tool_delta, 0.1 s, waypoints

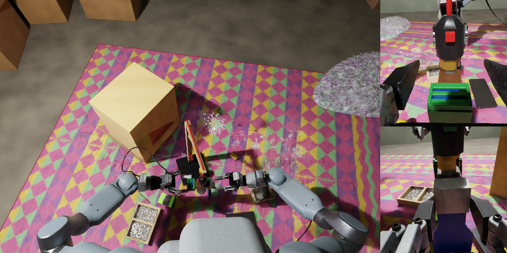R 84 1191 328, -97 22 -2, -2 1 100, 38. L -20 1137 322, 98 16 7, 7 2 -100, 72. Camera 1476, -2 88 48, 100 2 0

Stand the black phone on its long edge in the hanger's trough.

R500500500500500500462 L500499505501517498501
